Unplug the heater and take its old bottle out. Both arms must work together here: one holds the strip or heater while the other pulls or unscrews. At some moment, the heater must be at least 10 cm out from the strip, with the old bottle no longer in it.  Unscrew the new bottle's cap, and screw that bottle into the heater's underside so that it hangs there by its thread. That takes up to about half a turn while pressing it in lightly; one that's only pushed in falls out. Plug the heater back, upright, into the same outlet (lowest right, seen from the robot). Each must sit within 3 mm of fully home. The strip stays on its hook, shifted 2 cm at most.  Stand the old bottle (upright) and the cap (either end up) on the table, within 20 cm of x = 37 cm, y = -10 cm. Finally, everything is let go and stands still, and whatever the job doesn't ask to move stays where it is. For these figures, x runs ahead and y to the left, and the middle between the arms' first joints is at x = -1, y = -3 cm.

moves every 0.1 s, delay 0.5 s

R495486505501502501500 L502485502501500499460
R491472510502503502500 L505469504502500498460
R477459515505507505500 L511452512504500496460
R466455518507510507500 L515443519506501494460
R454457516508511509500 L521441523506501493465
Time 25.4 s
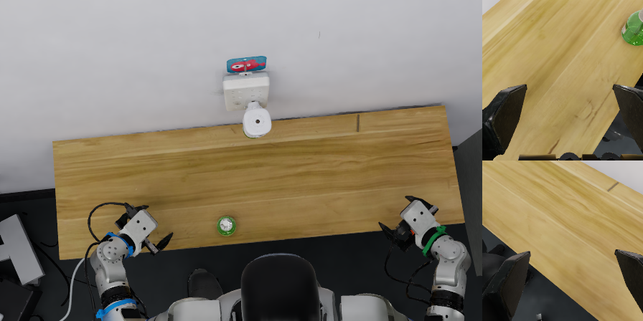C577 R576839301450563560573494568080e582796231 L446852298553566554568505427080e439803235

R450461515507511509500 L524443523505500492483
R452470511506509508500 L523449523505500493500
R457477508504507506500 L520457521504500494500
R460483505503506505500 L518463519504500496500
R460485505503506505500 L519466519503500496500
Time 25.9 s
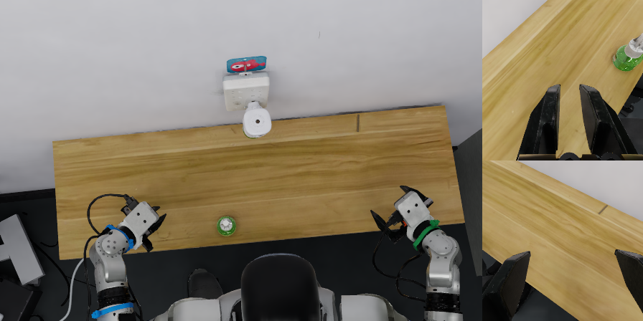C577 R568827306453556568580494560080e582795230 L449837302556561556568506427009e436799234

R460487504503506504500 L520467519503500496500
R459489504502505504500 L520468519503500496500
R471495500e488510519 L513481511
R471497500500502502500e486508518 L513482512501500497500
R466494503502504503500 L516478516501500497500
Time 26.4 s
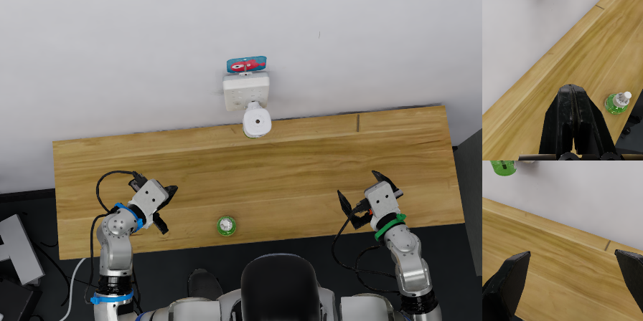C577 R550813313458543580588497547080e577803235 L459817311562552559567505426000e434797241

R457488506504505506500 L521471521503501496500
R455490504503504504500 L523475520502500496500
R455489504504504503500 L523477522502500495500
R455490506505504503500e470503518 L524479523501500495500
R472495504503503501500e488500511 L514488515
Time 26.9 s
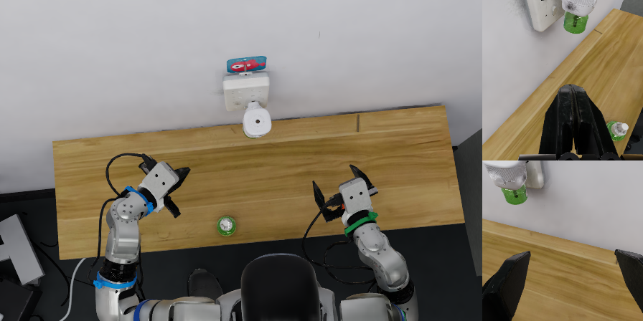C577 R537808316464537586592500538080e568811245 L467805319565546561567504426000e434796250

R471495505503502502500 L515491515500500497500
R470493506504503504500 L516490517502500497500
R466492508504503504500 L519486519503500497500
R472494506504504503500 L514490516
R480495503503502502500 L508493511501499499500
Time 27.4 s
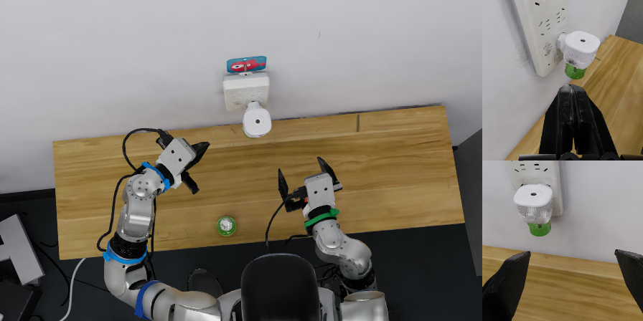C577 R520803320471529591595504529080e551815255 L477794328568538562566504425000e437794264

R484496503503502502500 L507496510
R485495505504501502500 L508497510
R484494505504501503500 L509495511
R486494504504501503500 L507496509
R486494503503501503500 L506496508
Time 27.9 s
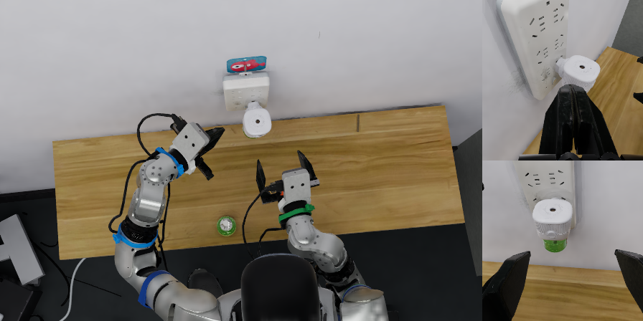C577 R510802323476524594597507523080e545815258 L484790334571534562565502424000e442793271

R487494503503500502500 L507495508
R487494503503500502500 L507494509
R488494502503500502500 L506495507
R489494500503499501500 L503495505
R491494498503498501500 L502494503
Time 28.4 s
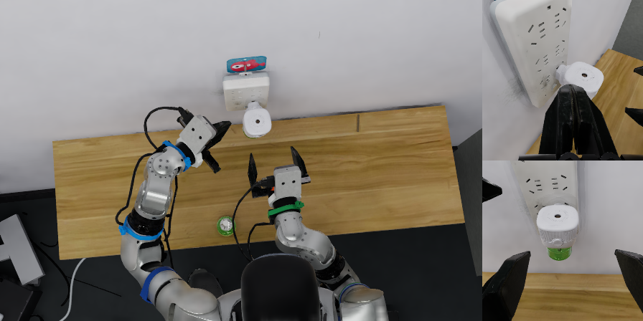C577 R507802326481521596598509518080e543815259 L487790337571535562566501424000e444793274

R492494497502498501500 L501493503
R493494497 L501493503
R492495497 L501494503
R494495498 L501496501
R497496499 L501498501
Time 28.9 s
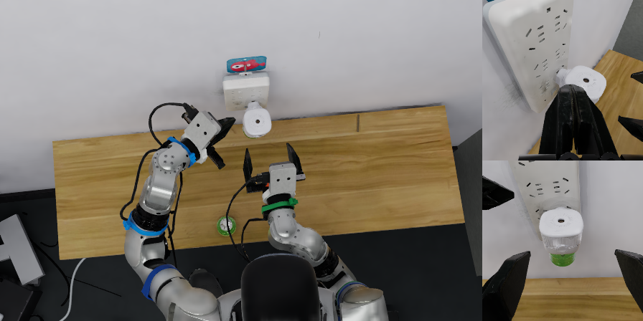C577 R505802328483520597598511515080e541814260 L489791339570535562566501425000e446793276

R498498499 L501498500
hold
hold
hold
hold
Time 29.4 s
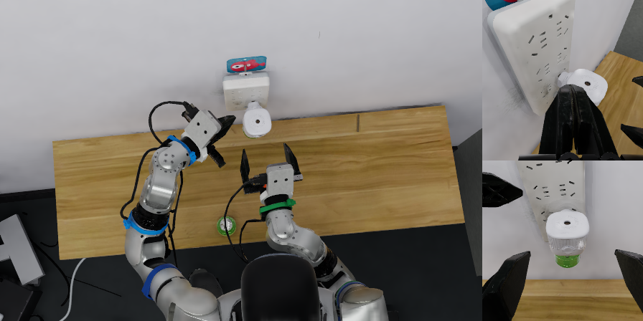C577 R504801327481518597598511517080e540814260 L489790340570534562566502425000e446792276

R498503510499500499500 L505502507
R496506520498500499500 L510504514
R494511529496500498500 L512506521501499499500
R495514531494500498500 L511507524
R495513529494500499500 L507506523
R496513526495500499500 L505504520500499499500
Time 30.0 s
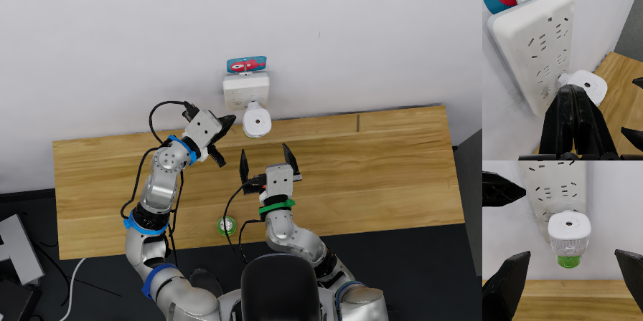C577 R503800327481518597598511517080e540814261 L490789340570534563566503425000e447792277

R497512521496500500500 L501504514
R498509518 L500503510
R499506513 L499501506
R499504510 L498500506
R500502506500501500460 L497499506502498501500
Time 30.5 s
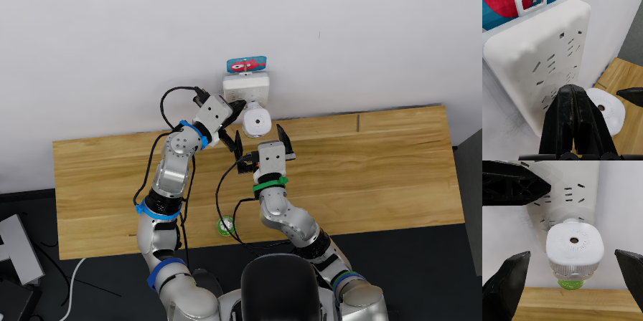C577 R500803339481522596598509518080e537810268 L495790349570532564567503426000e452791281

R501500503500501500460 L496499505502497501500
R501499502500500500460 L496498505502497501500
R500499501500499500460 L496498505502497501500
R500499501500500500460 L495498505502497501500
R499499501500500501460 L496498505502497501500
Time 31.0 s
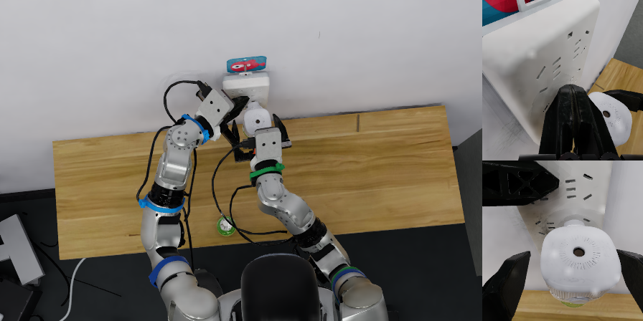C577 R499806345480525595598509518073e536808271 L496792350573532561564499423000e454790283

R499501498 L495498505502497501500
R498502496 L494498505502497501500
R496503490 L494498505502497501500
R496505486 L494498505502497501500
R498505480 L494498506502496501500
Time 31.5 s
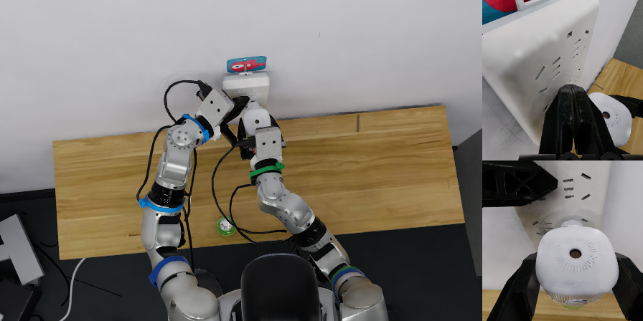C577 R499806345481525595598509517055e536808271 L496792350573532560564499423000e454790283

R499507476498497499490 L493498507502495502500
R501506473498497499490 L493499506502496501500
R506497475 L494498505502497501500
R505494476503495499490 L484498494502497501500
R502496477504490497490 L475498482502496501500
R500498484503491498490 L478497481501497501500
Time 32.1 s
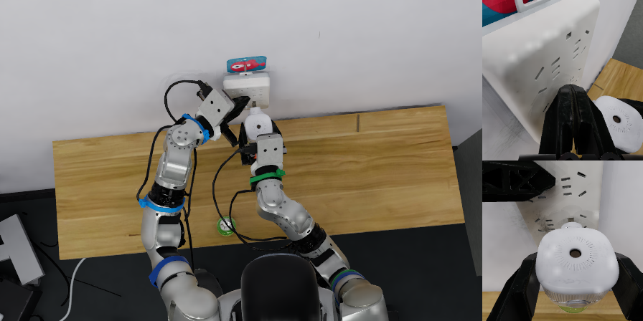C577 R500807341483524596598510516055e537810268 L497792350573532560564500423000e453790283

R497498486502490498490 L488498474501501499500
R498498487503489498490 L486502471502501498500
R501500486503487497490 L481505465503500498500
R500499486503486497490 L486504464506499497540
R500498486503487497490 L489507463507498497540
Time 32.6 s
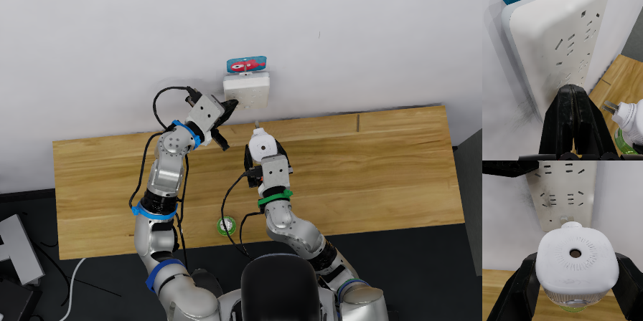C577 R502808331477524594597506522055e543814262 L490792348569533564567502426000e450792279

R500498486503487497490 L491508463508498496540
R500499490502491499490 L495501476507499497540
R500498490502491499490 L499504477507498497536
R501498489502490499490 L501510473507498497521
R503498487503489497490 L501518465508497497506
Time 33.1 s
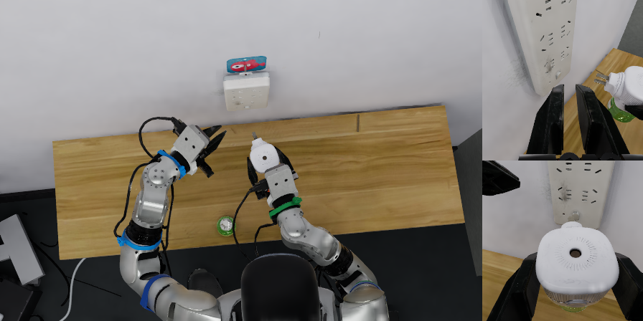C577 R502808326462521590592498539055e551814260 L483797334569530566568502427020e443799266

R502497491502492499490 L500508478507498498500
R501496491503492500490 L505509479507498498500
R502497490503490499490 L510514476507497498500
R504497488504489497490 L515523468507497498500
R503496492503492499490 L513514478506499499500
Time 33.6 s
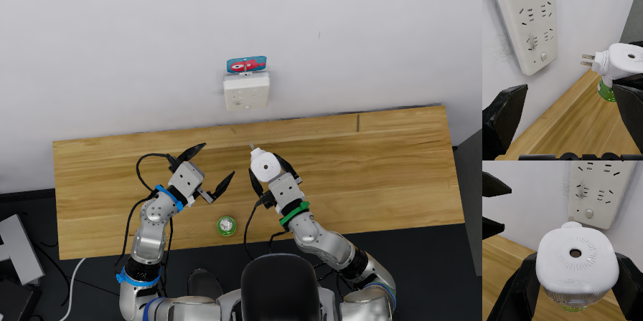C577 R503808321448521583584492554055e560812259 L482803321568522570571504430079e442806249

R503496497502497500490 L518512482507500499500
R503496501 L521514484505499498500
R504497502 L522518482504498497500
R504498503 L520515484504499497500
R504498503 L515512487
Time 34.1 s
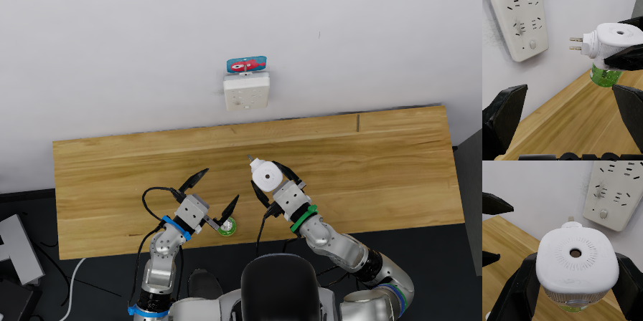C577 R503808316437521574573486566055e567809258 L484810310564512576575508435079e448810232

R503499502 L514509492501500498500
R502499501 L514507495501500498500
L515507496501500498500
L514506496501500498500
L513505496
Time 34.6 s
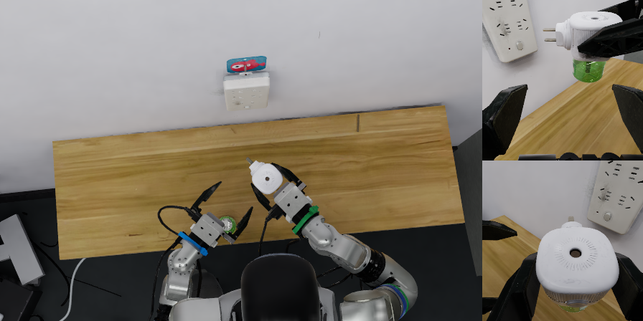C577 R503807315435520573572486568055e568808258 L491814305562503579578512438079e455811225

L513505496501500498500
L513505496
L511505496500500498500
L508503495
L506502495
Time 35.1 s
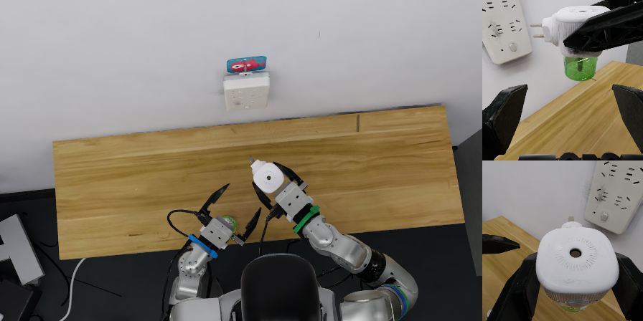C577 R503807316435520574573486567055e569808258 L495816305560500580579514440079e459812224

L505502495
L505502495
L505502495
L504502496
L502501497
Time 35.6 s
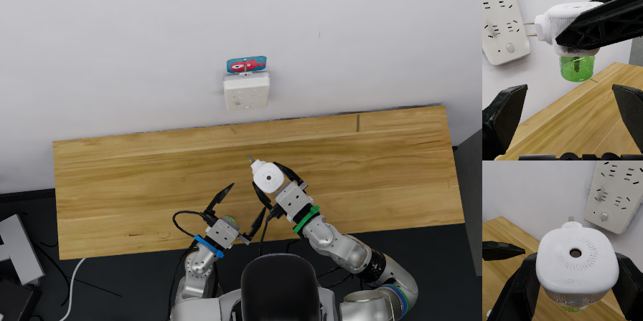C577 R503807316435519574573486567055e569808258 L497817306559498581580515442079e461813225

L501500498
hold
hold
hold
hold
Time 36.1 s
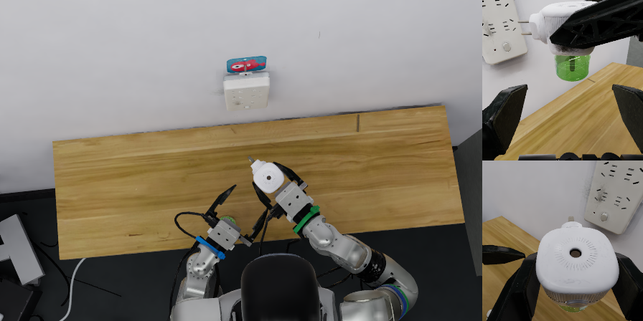C577 R503807316435519574573486567055e569808258 L498818305560498580580514441079e461813224

hold
L506499507500500498487
L513498514500500496487
L517499520500501495492
L518501520499501496500
L516502518499501497500
L514502516
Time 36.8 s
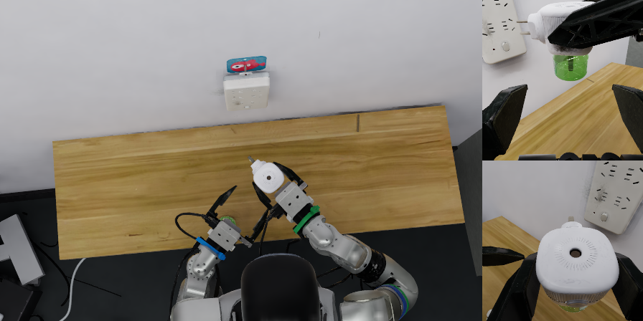C577 R503807316435519574573486567055e569808258 L498817305560497580580513441076e462813225

L511503514
L510502512
L508502509
L506501506
L504501504499500500460
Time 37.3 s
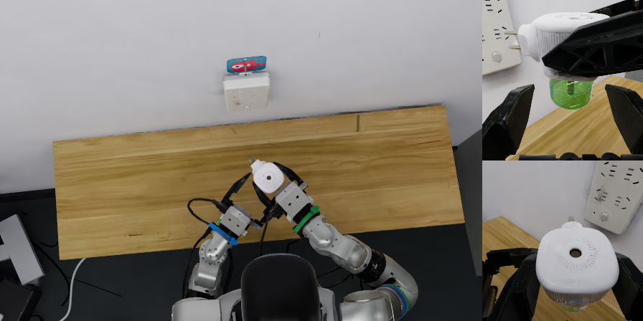C577 R503807316435519574573486567055e569808258 L505816312560492580580508441066e466816232

L502501502499500500460
L502500502500500500460
L501500502500500500460
L501500502500500500460
L501500502500500500460
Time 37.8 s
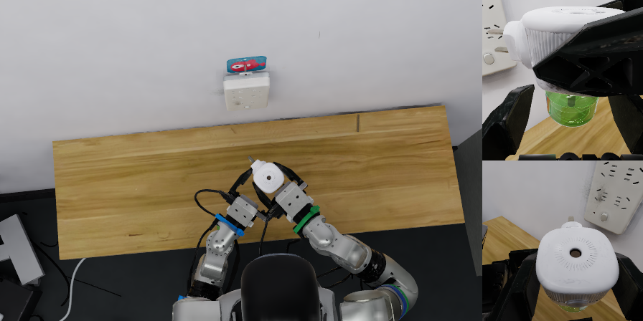C577 R503807316435519574573486567055e569808258 L508816316560493580580507441059e468817237

R499500499499493499490 L501500501500507502490
R498501498499485498490 L501501500501514503490
R496501496498479497490 L502501498501520504490
R496500496497478497490 L500502498501521504490
R496499496497478498490 L500500498501521503490
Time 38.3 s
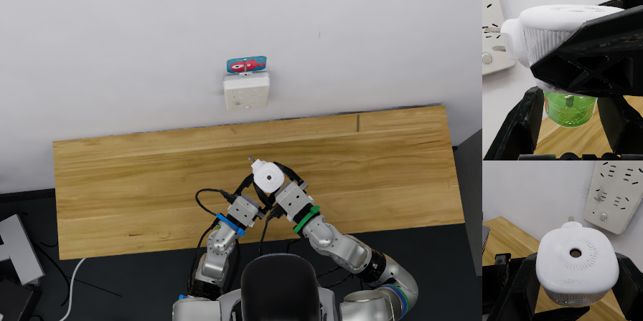C577 R503807316436519574573486567055e569808258 L508816317560493580580507440045e467817237

R496498495498478498490 L500500497501521503490
R496498495498478498490 L500500497501521503490
R496497495498478498490 L499500498501521503490
R496497495498477499490 L499499498501522503490
R496497494498477499490 L499500497501522503490
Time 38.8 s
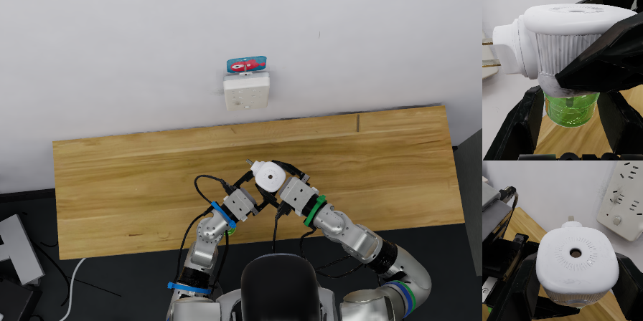C577 R504807315423524558555482581055e574802261 L510817317576496564564513424045e462816244

R497496495499477498490 L499500497501521503490
R498496495499477498490 L499499497502521503490
R499496496499485499490 L499500499502513502490
R499495497499493501490 L499503501501506500490
R498490499500506503490 L499508503501494497490
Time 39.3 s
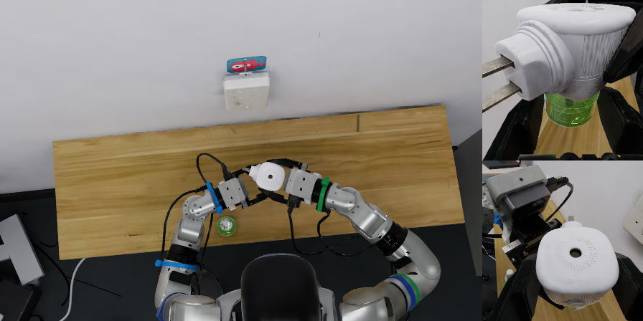C577 R503808314410531531527482595055e576796267 L510817316593501537536516408045e457814255

R498485502501515505490 L500511507501485495490
R498481501501520506490 L499514508501479495490
R499477503503522507490 L499516509501478496490
R512487501501518506490 L485511509500483498490
R529504502497516503490 L472504509500488499490
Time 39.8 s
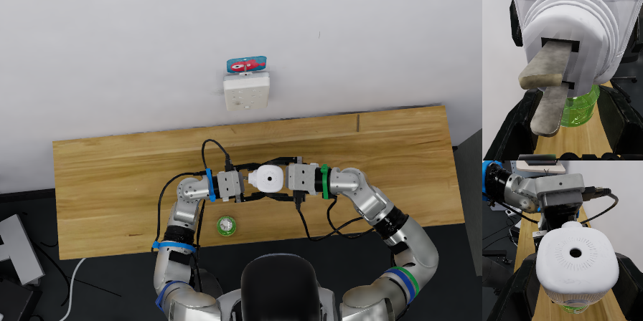C577 R503808313407534510505484599055e575794271 L510820315598505517516517403045e458811263

R526506503498510502490 L473500507500493500490
R519510503500509503490 L471500505499492499490
R517519503499509503490 L467501503498491499490
R522530503498511502490 L460502503497489499490
R515520505499508501490 L472499503499492499490
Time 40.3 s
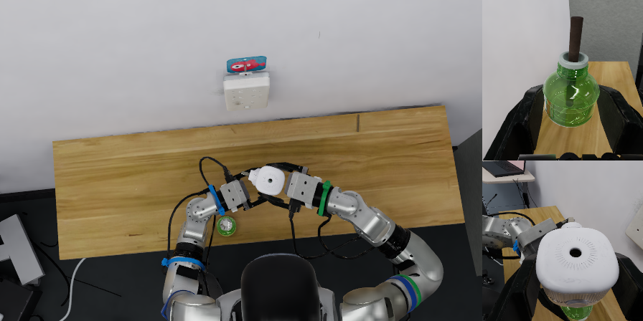C577 R504805311411529535532486594055e578796264 L509827317591500541541514410045e461814256

R511522503499507501490 L470500502499492499490
R511529503499508501490 L465502501498490499490
R514540502497510501490 L457504501497488499490
R511528503499507500490 L468501502498491499490
R509529502498507500490 L467503501498491500490
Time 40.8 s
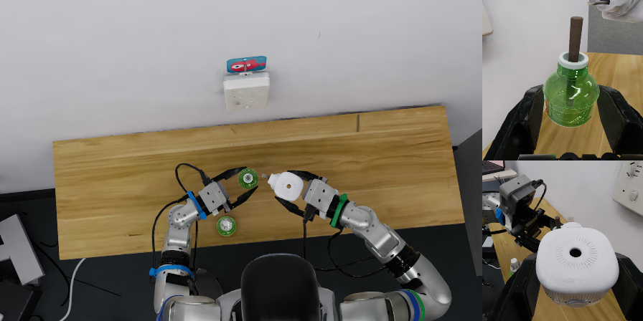C577 R513814311415528545545492589055e581798253 L497830318585503552552510415045e457814252

R508534501498508500490 L464506500498490500490
R508543500496509501490 L457509499497488500490
R507531500498506500490 L467504500498491500490
R507532499497506500490 L470504499498492500490
R506536499497507500490 L471506499498491500490
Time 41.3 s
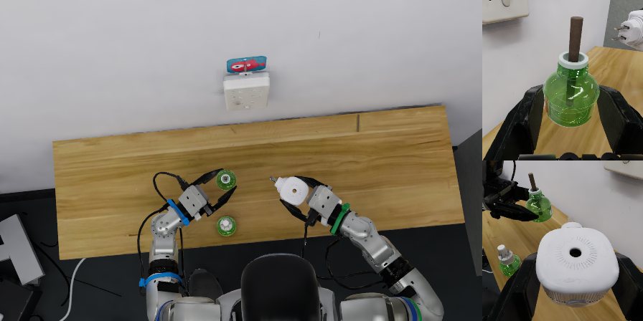C577 R517827311420528553554495584055e578803248 L485832318578505562562506422045e453813248

R506542498496508501490 L468509499498490500490
R506532498497506500490 L475505499499492501490
R505527498498503499490 L480505499499493501490
R503525499 L484504500499493501490
R502526498499501499490 L484505500499493501490
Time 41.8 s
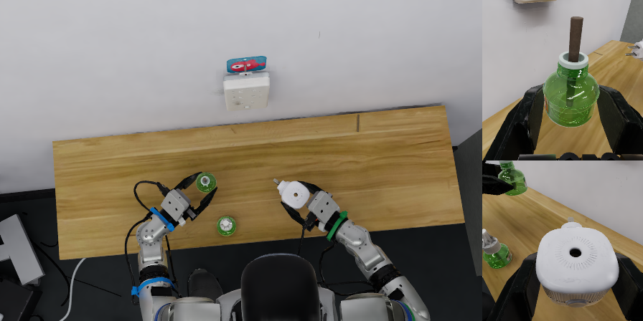C577 R519840311425528561563500578055e573808245 L474836318570509571571502430045e452813246

R503523497 L487505500499494501490
R503518496499501500490 L489503500500496501490
R503515497 L491501499
R502513498 L492499500
R501511498 L494497500
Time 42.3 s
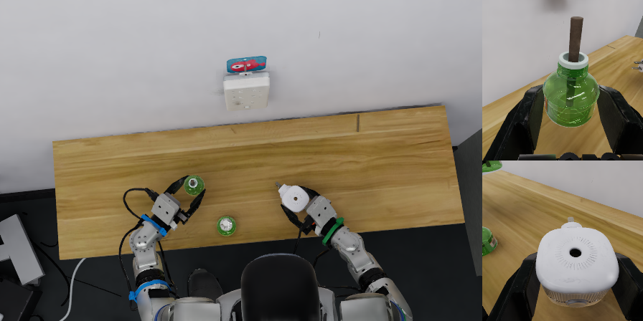C577 R520853311430529565568502573055e566812246 L467840317563512577578499437045e451813245

R502512498 L494498500
R502511498 L494497500
R502511498 L495498500
R503508497 L496499500
R502506497 L497499500
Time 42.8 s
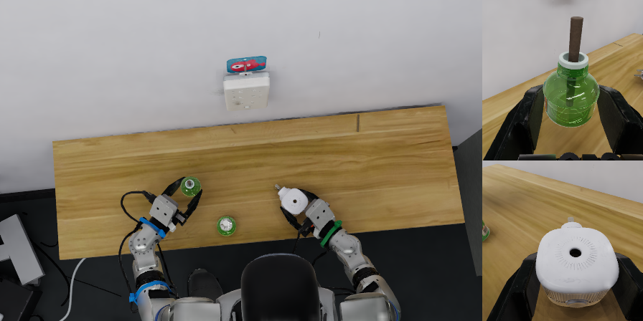C577 R520859311430529566569503572055e561814249 L465842317560513579580499440045e451813245

R501504498
R501504498
R501504498
R501504497
R501503498
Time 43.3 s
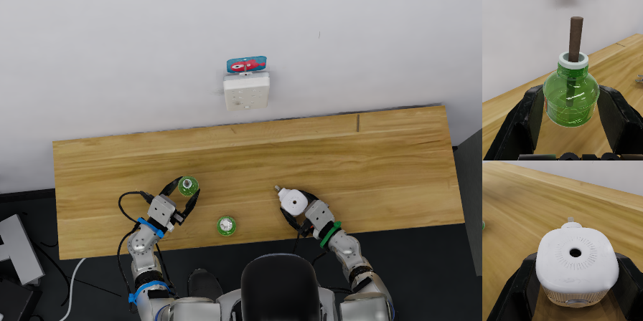C577 R520862311430529566569502572055e558815251 L464841317559513580581500441045e451813245

R500503498
R500503498
R500503498
R501503498
R501502499
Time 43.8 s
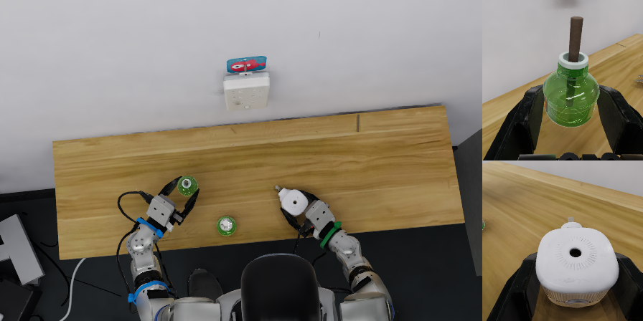C577 R520862311430529566569502572055e558815252 L464841317559513580581500441045e451813245

R501502499
R501502499
R501502499
R501502499
R501502499
R500501499499500500520
R500501499499500500520
R500500500500500500517
R498491506504500501500
R498493505503500501500
R498495503
R499498501
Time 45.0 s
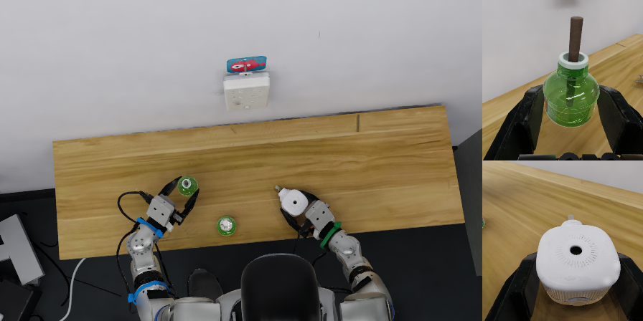C577 R521864310431531565569504572064e558815251 L464841317559513580581500441045e451813245

R501487499501500500506
R503477497501500500506
R499463492
R492453489
R483455483498493498500
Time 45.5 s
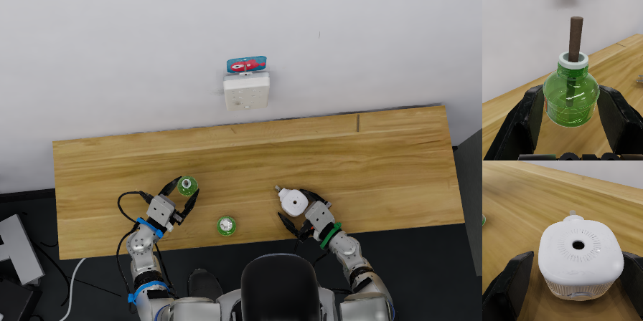C577 R521863310430531565569503572073e559814250 L464841317559513580581500441045e451813245

R472461479496486494500
R466476476494484491500
R462487474493485492500
R469493479495488493500
R472499481496489492500
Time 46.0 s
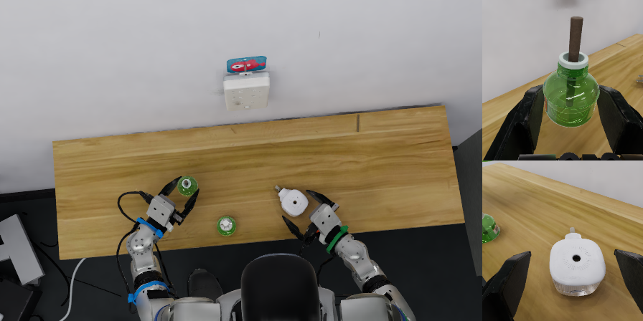C577 R522852306431532565568501573079e568811242 L464841317559513580581500441045e451813245

R474503482496489492500
R476504485497490493500
R481505486497492494500
R489503491498496496500
R491503494498496497500
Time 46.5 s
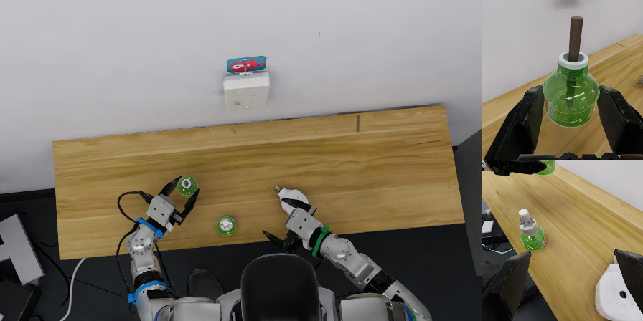C577 R508843298423544547552500586079e573807244 L464841317559513580581500441045e451813245

R491504497499496497500
R490504497499495497500
R492507497498496496500
R493506497498496497500
R493505497499497497500
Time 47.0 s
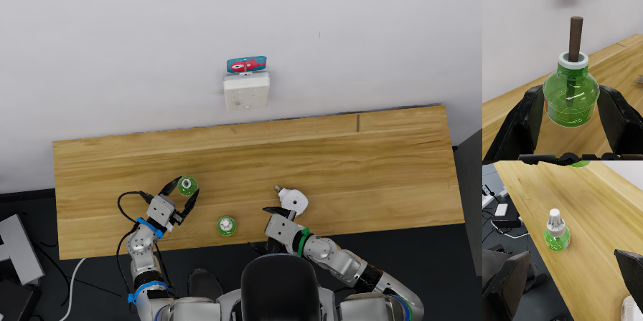C577 R500844293422552535541500591079e570809249 L464841317559513580581500441045e451813245

R494505497499497497500
R495504498499497497500
R498503499
hold
hold
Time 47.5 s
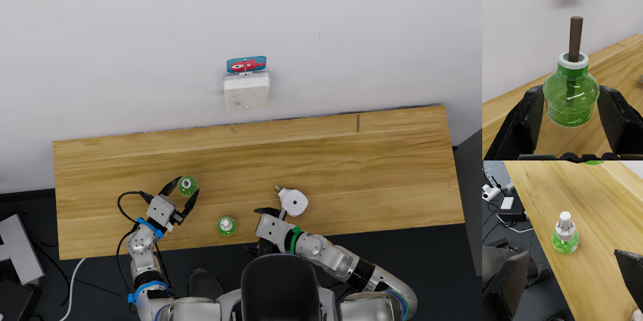C577 R496845292422555529535500594079e568810253 L464841317559513580581500441045e451813245

hold
hold
R492505504500500500471
R484510507500500500471
R479514508500500500483
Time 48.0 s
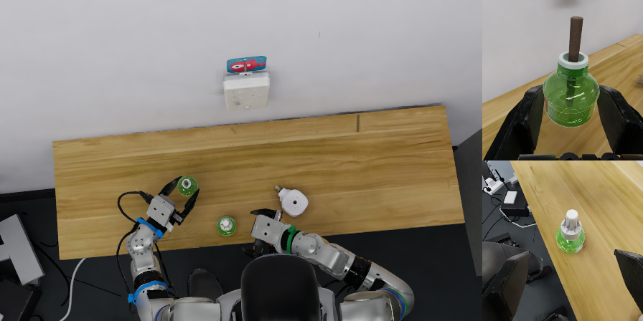C577 R494847291423558526532501595079e566811254 L464841317559513580581500441045e451813245

R480517508
R482516507
R485515507
R488512506
R488509505
R492506504
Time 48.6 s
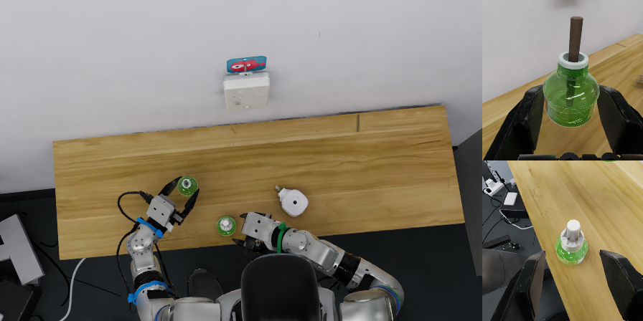C577 R488850293422558525532501595051e561812257 L464841317559513580581500441045e451813245

R495505503
R497502501501500501460
R497500501501500501460
R498498500501500501463
R498499500501500500474
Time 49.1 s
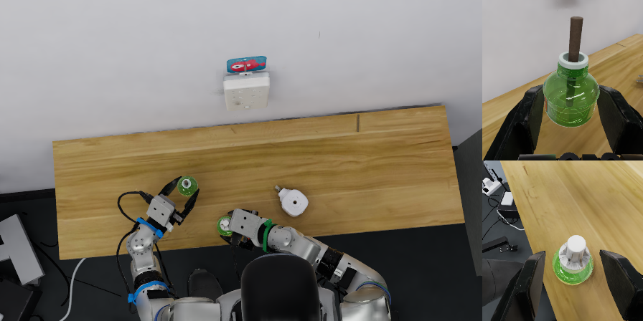C577 R482855295423558525532501595051e554814259 L464841317559513580581500441045e451813245

R498498500501500500474
R499499500500500500474
R501489503
R502479507499500501490
R503471511493501507490
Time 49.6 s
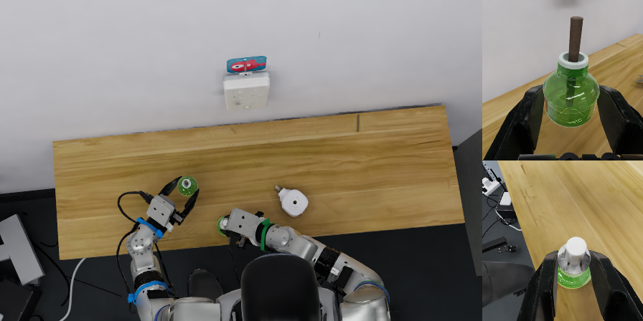C577 R481856296423558526532501595027e553814260 L464841317559513580581500441045e451813245

R504470511486503512490
R506470513482504514490
R506469514481504515490
R507469516482504515490
R508469515481504515490
